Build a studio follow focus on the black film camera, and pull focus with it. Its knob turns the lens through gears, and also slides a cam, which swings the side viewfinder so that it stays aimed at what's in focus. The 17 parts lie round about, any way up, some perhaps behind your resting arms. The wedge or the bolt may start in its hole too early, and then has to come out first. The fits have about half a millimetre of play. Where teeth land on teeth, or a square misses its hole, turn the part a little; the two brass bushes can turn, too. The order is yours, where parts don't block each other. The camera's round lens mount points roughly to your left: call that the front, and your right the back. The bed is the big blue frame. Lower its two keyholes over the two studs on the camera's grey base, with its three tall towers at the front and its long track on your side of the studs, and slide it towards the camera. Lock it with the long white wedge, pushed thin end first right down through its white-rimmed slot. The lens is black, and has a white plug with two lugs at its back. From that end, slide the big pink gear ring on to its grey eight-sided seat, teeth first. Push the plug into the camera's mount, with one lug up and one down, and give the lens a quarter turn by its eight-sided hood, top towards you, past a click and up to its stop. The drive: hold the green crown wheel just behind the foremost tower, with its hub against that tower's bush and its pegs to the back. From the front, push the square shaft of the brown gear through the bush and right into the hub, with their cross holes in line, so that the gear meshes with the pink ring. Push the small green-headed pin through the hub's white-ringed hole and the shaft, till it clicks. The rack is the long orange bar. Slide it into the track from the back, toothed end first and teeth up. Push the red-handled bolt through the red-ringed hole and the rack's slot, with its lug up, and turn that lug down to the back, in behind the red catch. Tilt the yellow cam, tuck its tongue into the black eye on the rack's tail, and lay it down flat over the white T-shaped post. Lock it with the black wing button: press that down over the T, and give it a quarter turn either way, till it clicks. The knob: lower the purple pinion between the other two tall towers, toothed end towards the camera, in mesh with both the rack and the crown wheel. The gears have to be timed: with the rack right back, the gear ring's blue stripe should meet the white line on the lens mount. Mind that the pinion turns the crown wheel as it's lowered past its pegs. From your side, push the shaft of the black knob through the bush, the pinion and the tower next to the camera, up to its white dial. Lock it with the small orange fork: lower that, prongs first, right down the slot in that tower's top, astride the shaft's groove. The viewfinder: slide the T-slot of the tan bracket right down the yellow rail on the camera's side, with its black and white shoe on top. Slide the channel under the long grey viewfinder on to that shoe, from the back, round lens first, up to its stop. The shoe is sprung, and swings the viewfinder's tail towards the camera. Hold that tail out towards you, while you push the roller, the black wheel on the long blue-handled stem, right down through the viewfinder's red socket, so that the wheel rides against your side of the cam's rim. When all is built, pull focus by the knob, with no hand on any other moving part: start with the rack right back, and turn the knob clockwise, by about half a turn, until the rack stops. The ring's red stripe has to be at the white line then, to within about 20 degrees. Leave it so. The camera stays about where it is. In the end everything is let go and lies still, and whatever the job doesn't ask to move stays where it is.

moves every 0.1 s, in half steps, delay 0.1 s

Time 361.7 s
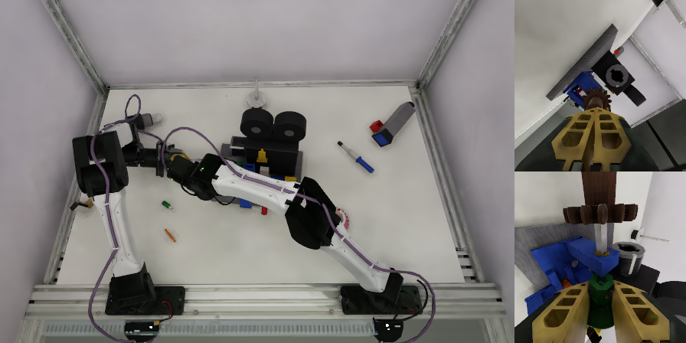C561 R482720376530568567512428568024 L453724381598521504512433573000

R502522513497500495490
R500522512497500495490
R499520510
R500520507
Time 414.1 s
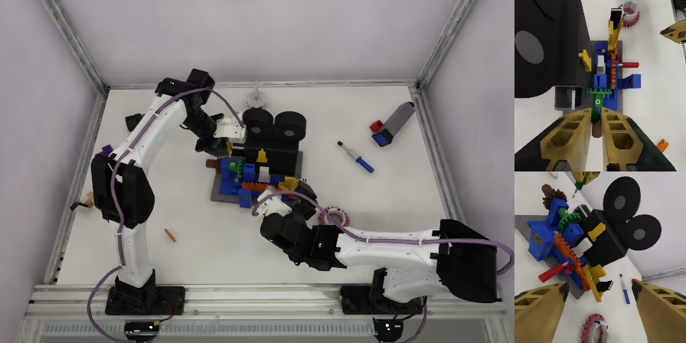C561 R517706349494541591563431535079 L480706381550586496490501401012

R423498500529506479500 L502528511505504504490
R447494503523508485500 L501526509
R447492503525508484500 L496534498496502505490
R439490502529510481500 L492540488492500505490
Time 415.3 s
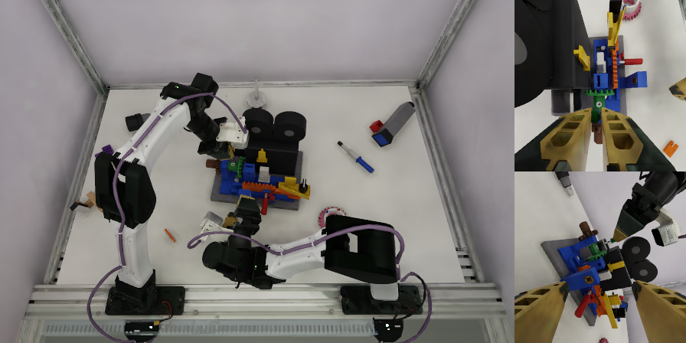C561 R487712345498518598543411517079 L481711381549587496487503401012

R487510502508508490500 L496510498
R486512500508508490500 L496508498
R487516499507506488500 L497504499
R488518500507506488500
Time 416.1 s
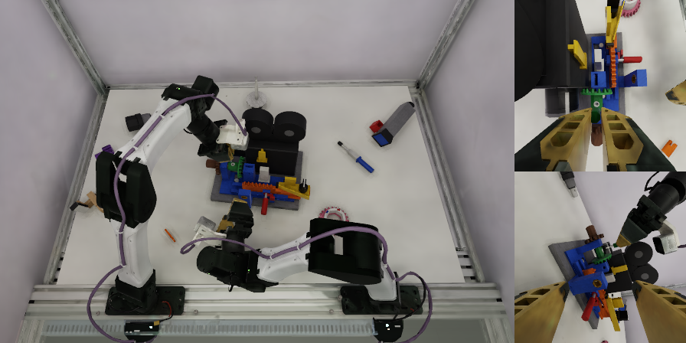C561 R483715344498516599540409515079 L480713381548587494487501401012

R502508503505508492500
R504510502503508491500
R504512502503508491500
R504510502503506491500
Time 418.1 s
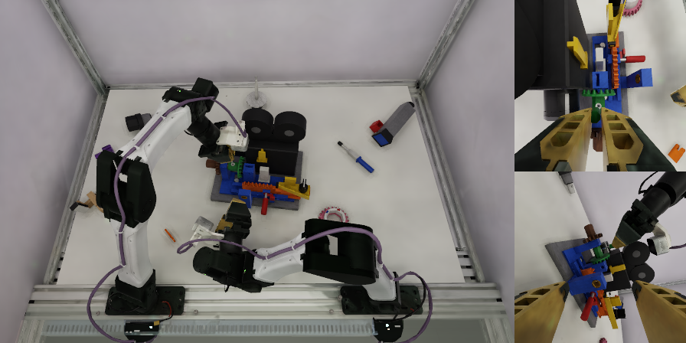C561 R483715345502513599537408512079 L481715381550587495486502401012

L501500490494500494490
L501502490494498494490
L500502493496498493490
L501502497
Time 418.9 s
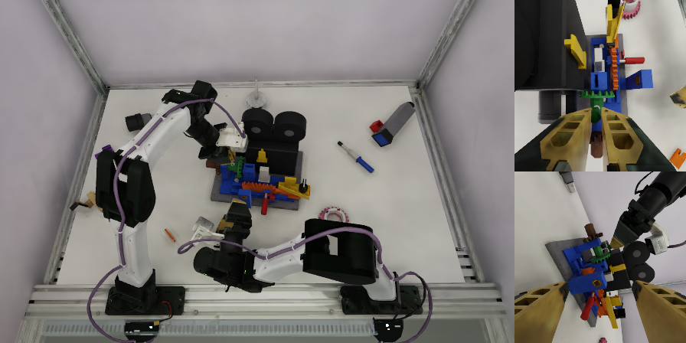C561 R483716345502513599537408512079 L481717381552585493486500401012

L500500500
hold
hold
L500494500
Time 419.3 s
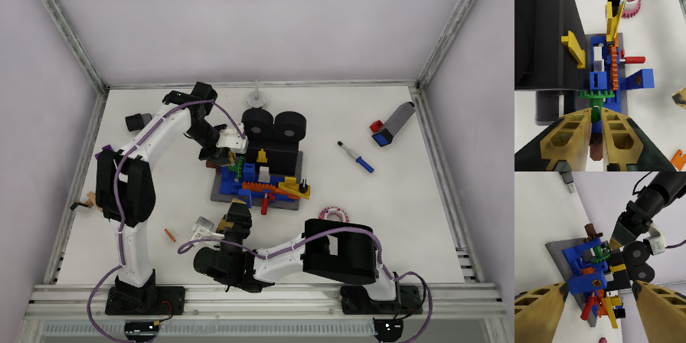C561 R483716345502513599537408512079 L481718381553585493486500401012

L500494500
L499494498
L499494498
L499492498
L500492500
L500490500
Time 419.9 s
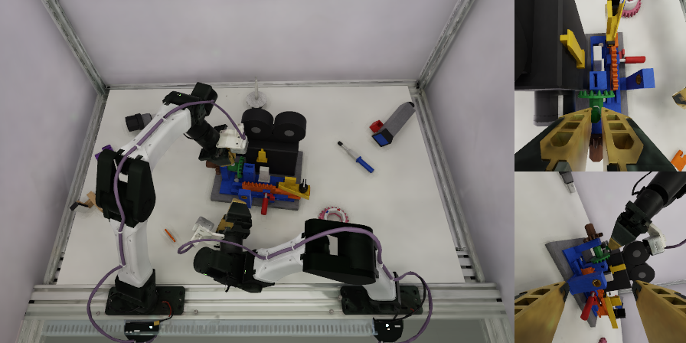C561 R483716345502513599537408512079 L481718381553585493486500401012

L500492500
L500492500
L500492500
L500492500
L500494500
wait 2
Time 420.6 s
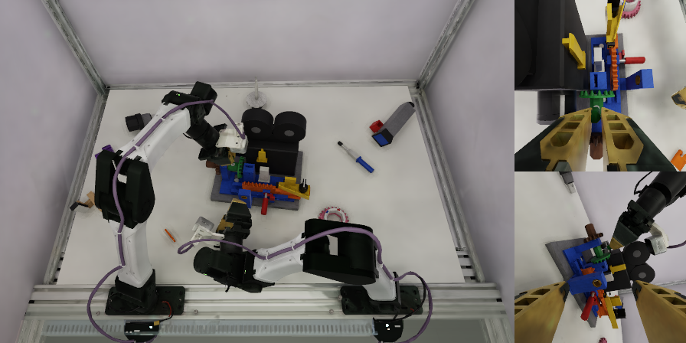C561 R483716345502513599537408512079 L481717381553585494486501401012

hold
L502504503501500502490
L504508509504500499490
L503518508
L501528504501500502490
L500526500
L498524501498500504490
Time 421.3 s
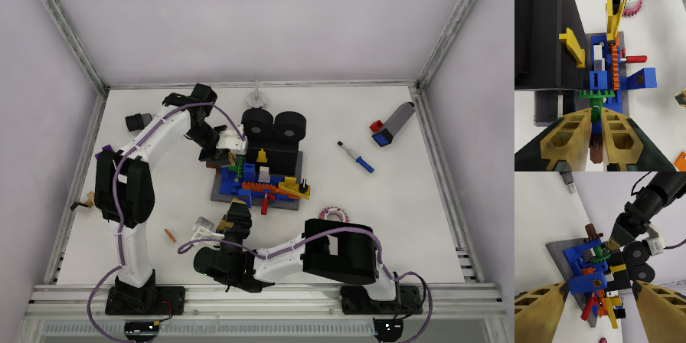C561 R483716345502513599537408512079 L481719381553585494486502401012

L496526498496500505490
L493528497496500505490
L492534495495500508490
L490536495494500509490
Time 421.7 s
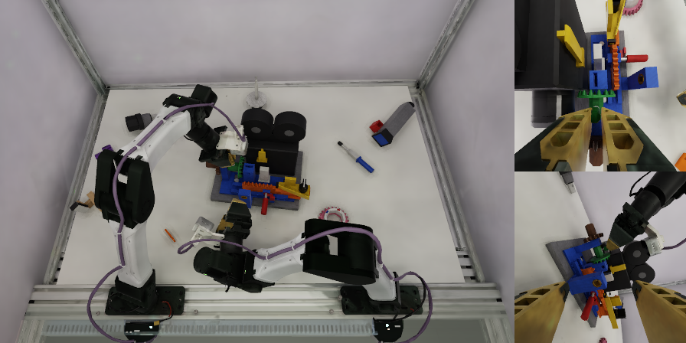C561 R483716345502513599537408512079 L481720381553585494486502401012

L489534498495500510490
L488536496493500512490
L488538496493500512490
L488538496493500512490
L488538496493500512490
L488538496493500512490
L488538496493500512490
L488536496493500512490
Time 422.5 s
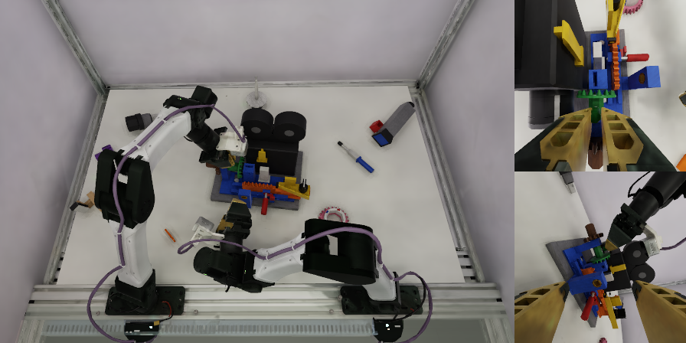C561 R483716345502513599537408512079 L481720381553585494486502401012

L490532495492500510490
L491526494494500509490
L491524494494500509490
L491524494494500509490
L491522494493500507490
L491522494494500509490
L491524494494500509490
L491524494493500507490
L491522494494500509490
L491522494494500509490
L491522494494500509490
L491522494493500507490
L495512496498500504490
L500500500500500500490
L500500500500500500514
L500500500500500500514
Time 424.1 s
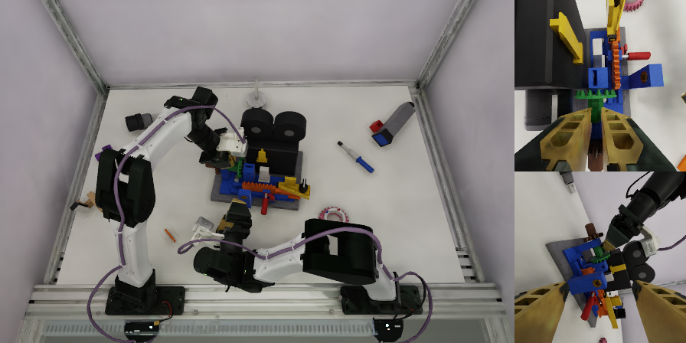C561 R483716345502513599537408512079 L481722381552585494486501401013

L498502501500500500512
L504490499
L506486501
L506486501
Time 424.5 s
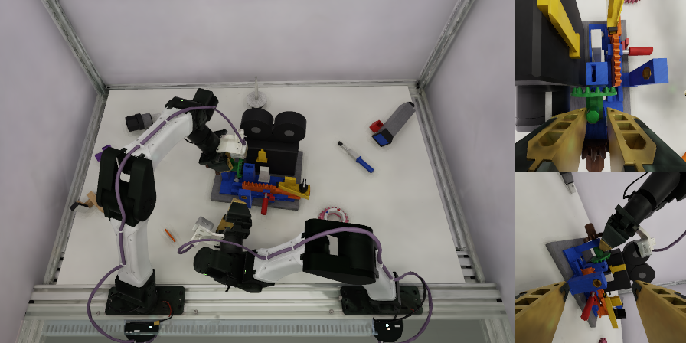C561 R483716345502513599537408512079 L480724381550586493487500401025

L498478489498502497500
L490472480493504497500
L473452491496502501500
L459430507504500502500
L438434526513492508515
L426452534520486516515
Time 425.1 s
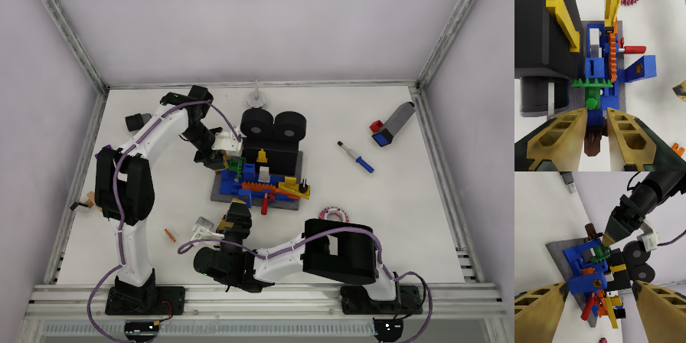C561 R483716345502513599537408512079 L476720381549587492488497401029

L430464529521486517507
L425468527523484521519
L420474523522480524519
L419484522521478525510
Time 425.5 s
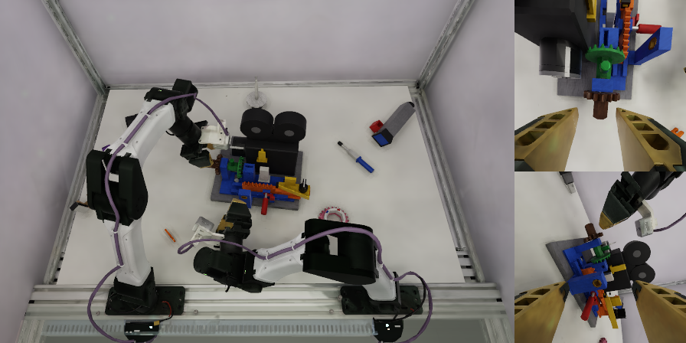C561 R483716345502513599537408512079 L464719385541591500496501400053

L414488530524476525519
L412488533525474524519
L417484535525476524510
L414482539528474525508
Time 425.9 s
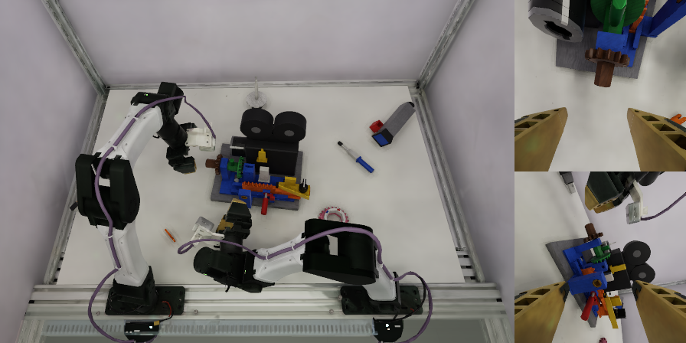C561 R483716345502513599537408512079 L450721386529595507507505400076

L412480541529474526508
L417480537528474525500
L414480539529472526500
L410480542530472528500
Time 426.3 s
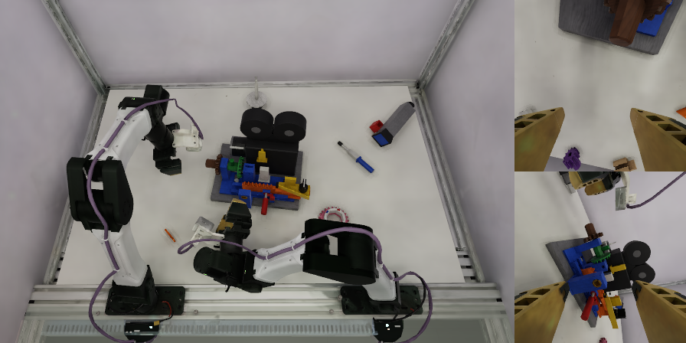C561 R483716345502513599537408512079 L436723388516598514517511402084

L416478543529474526500
L411476543530472528500
L408474546530472528500
L415474541529474526500
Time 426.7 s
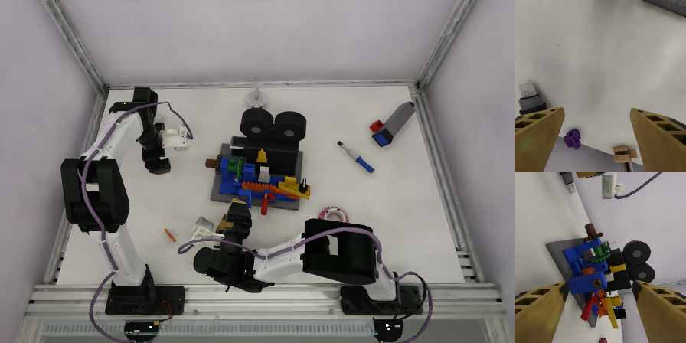C561 R483716345502513599537408512079 L424725391502598520527519405084

L409474543530472528500
L406476542530472531500
L412476541530474531500
L407476544530472531500
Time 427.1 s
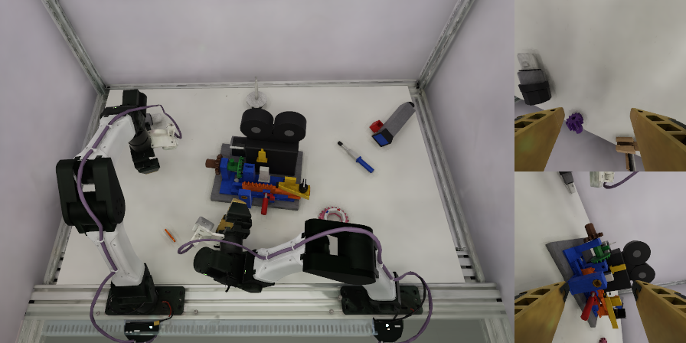C561 R483716345502513599537408512079 L411726393488596525535528410084

L404480543528470532500
L409482543527472530500
L412490538524472530500
L424500533519476526500
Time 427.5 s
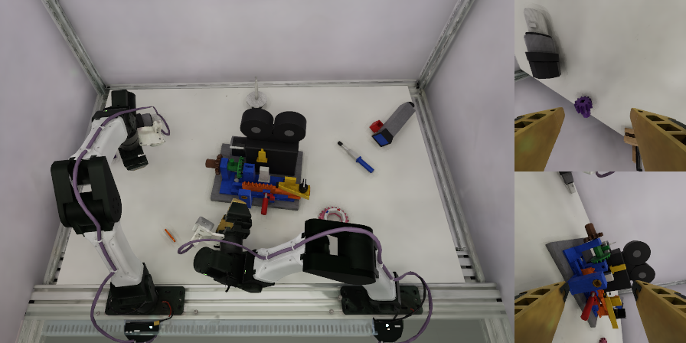C561 R483716345502513599537408512079 L398725396473591531540540418084

L431502530517478522500
L439498528518480520500
L448494527516482518500
L459492524515486516500
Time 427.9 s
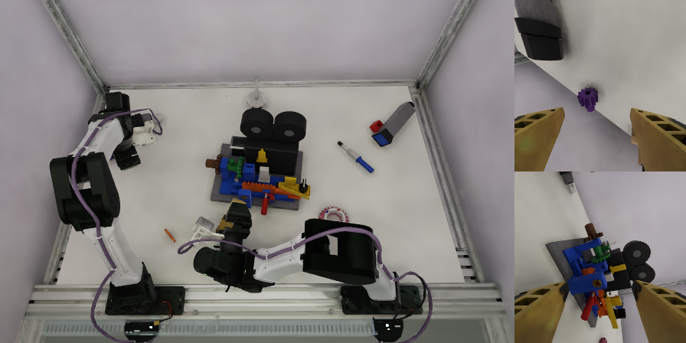C561 R483716345502513599537408512079 L390726397464588531544545422084

L465494520513488513500
L469496518512490511500
L469500515509490511500
L468502513508490509500
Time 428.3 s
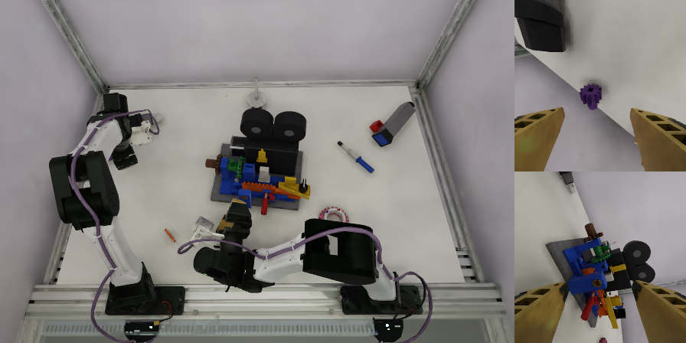C561 R483716345502513599537408512079 L387727397460586531545548424084

L468504513508490509500
L473498513508490509500
L477494515508492509500
L482492516510492508500
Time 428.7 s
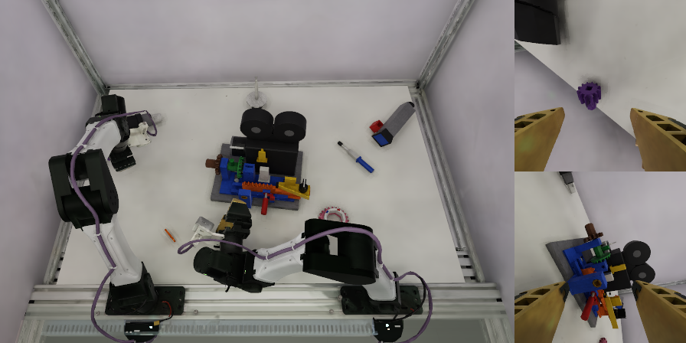C561 R483716345502513599537408512079 L384729397459586529546547425084

L485490517510494508500
L485488517510494508500
L485488517510494508500
L486490516509494506500
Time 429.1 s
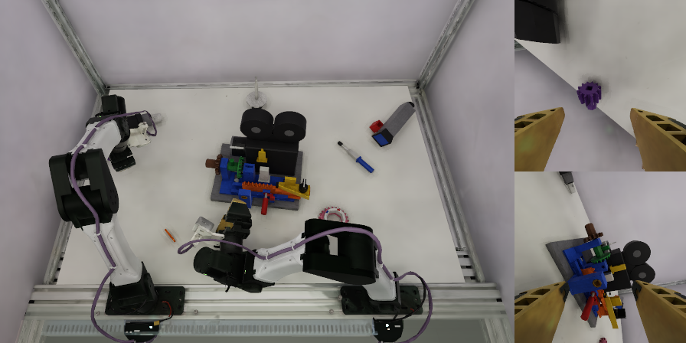C561 R483716345502513599537408512079 L384729397458586529546548425084

L489492512508496505500
L494492509505498504500
L497492507
L499496503
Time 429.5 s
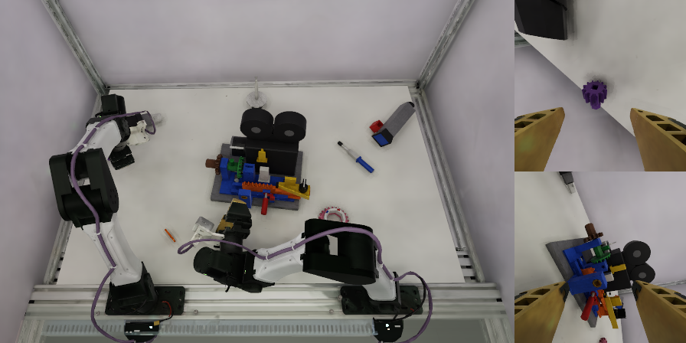C561 R483716345502513599537408512079 L382728398455584531546551428084

L501496502
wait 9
L494504513504502499493
L486510526508502502493
L478528529507502500483
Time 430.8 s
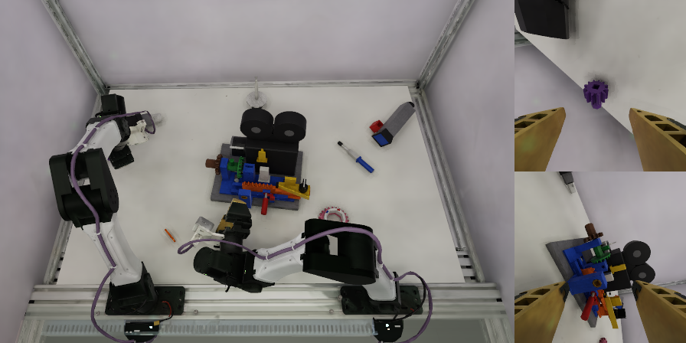C561 R483716345502513599537408512079 L382728399455583532546552428080

L470546524503502501487
L470550520500502500493
L474544519
L483534518
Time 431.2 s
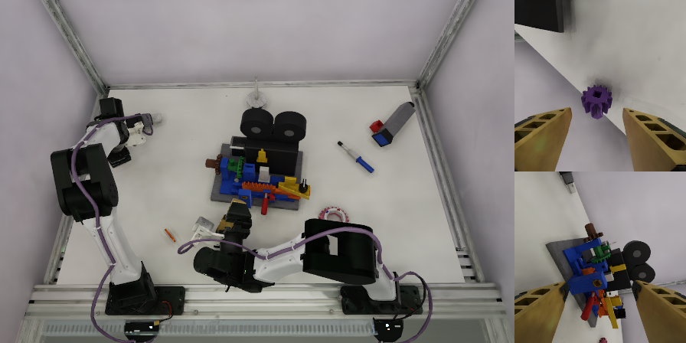C561 R483716345502513599537408512079 L378734401453583531547553430065

L486528519
L490522514501506497500
L492522510
L497516509
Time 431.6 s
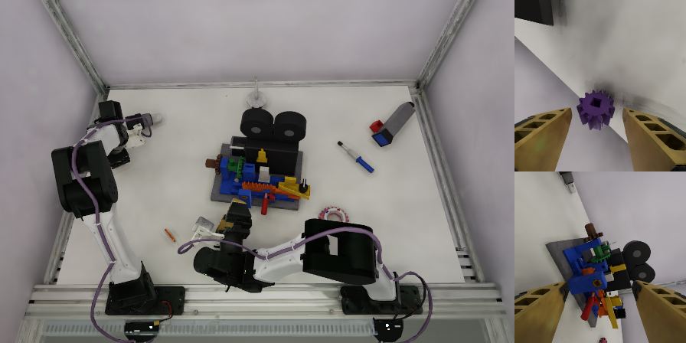C561 R483716345502513599537408512079 L376738402453582531547554430065

L499510510
L499508510
L501506509
L501508509
L501508509
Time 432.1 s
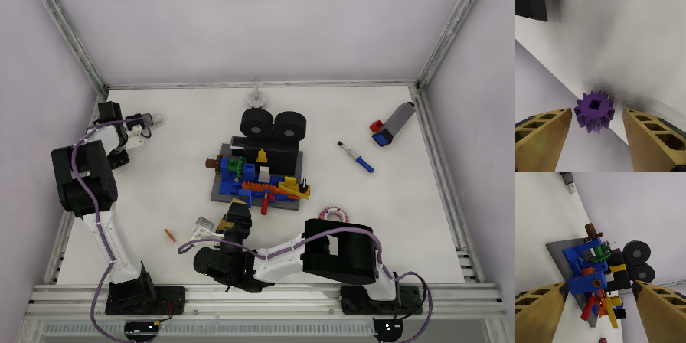C561 R483716345502513599537408512079 L375738402453582531547553430065

L500506507499504498460
L502504506499502498460
L502500503500502500460
L502502499499500498460
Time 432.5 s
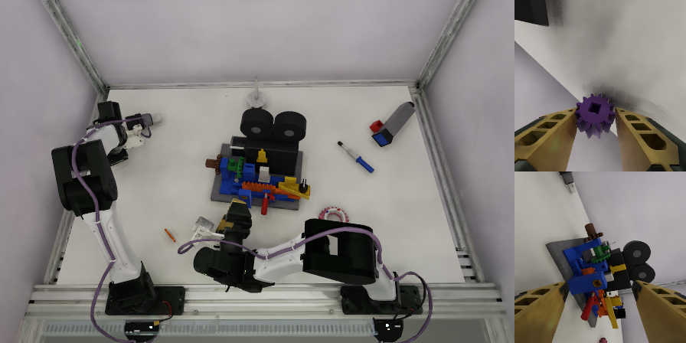C561 R483716345502513599537408512079 L375739403454583532546553429046

L501500497500500500460
L503494491494500499490
L505486482491500497490
L505462482492500498490
L503440486494500499490
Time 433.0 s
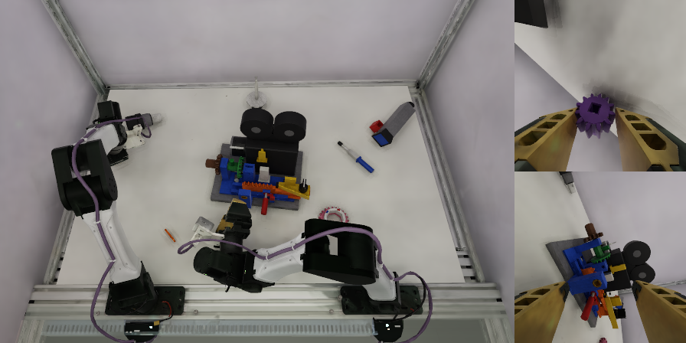C561 R483716345502513599537408512079 L375739403455584531546552428046

L501430494500500500490
L498422501507498503490
L499432498507498503490
L499442496505498504490
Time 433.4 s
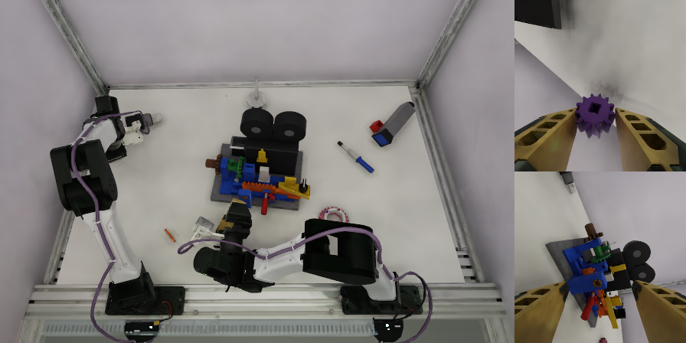C561 R483716345502513599537408512079 L375735404455584530546551427046

L500452493
L502456492
L502456492
L500456493
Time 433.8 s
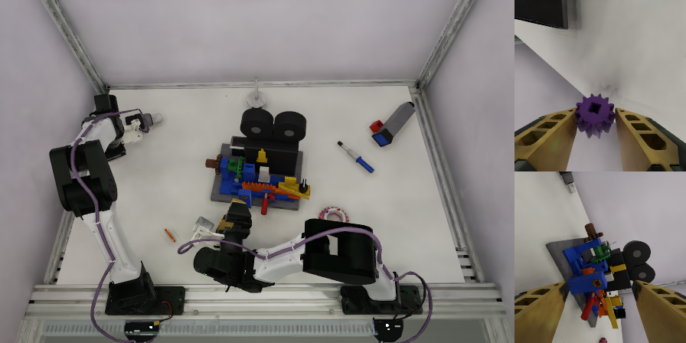C561 R483716345502513599537408512079 L375734404455584530546551427046

L499460496
L499472498
L499490498
hold
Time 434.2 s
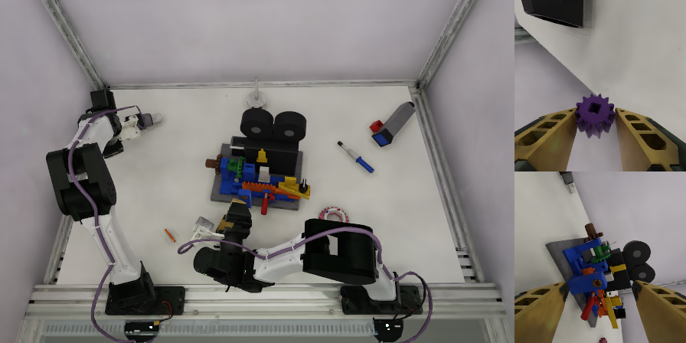C561 R483716345502513599537408512079 L375728404455583532546553429046

L501504497
L499504498
hold
hold
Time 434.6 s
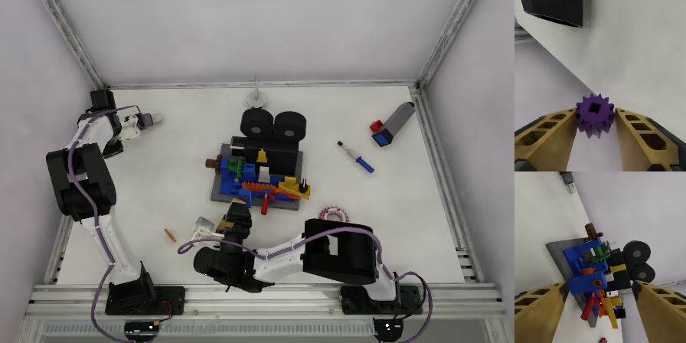C561 R483716345502513599537408512079 L375728403455583532546553428046

hold
hold
hold
hold
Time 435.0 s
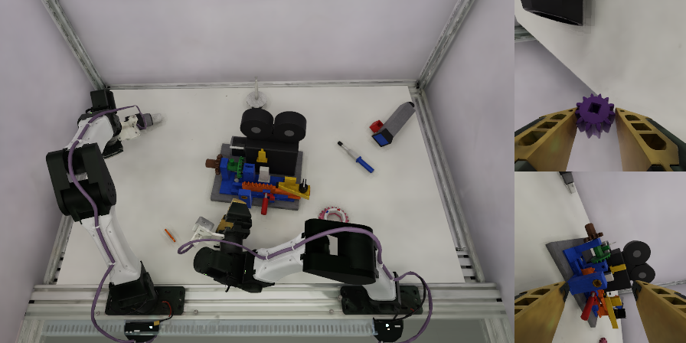C561 R483716345502513599537408512079 L375728403454583532546553429046

L500504500
R494504502496498505500 L511508488497496492490
R488506500493496507500 L521510477493490485490
R484508501489494512500 L529514464489486479490
R478506503486492516500 L537514457486482475490
R462492508481492526494 L556500461488478467490
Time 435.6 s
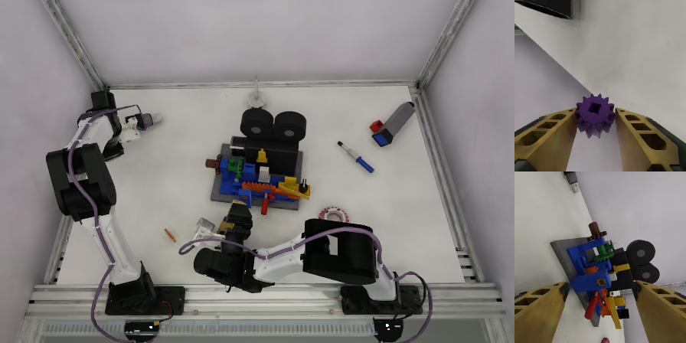C561 R483718344500517599537409516079 L376729399455586526551548429046

R450478511477492539494 L573488462488474460490
R444466513473494546491 L589480464489472454490
R449464517469496548494 L597482458487470451490
R455460515467498548493 L599486450483470449490
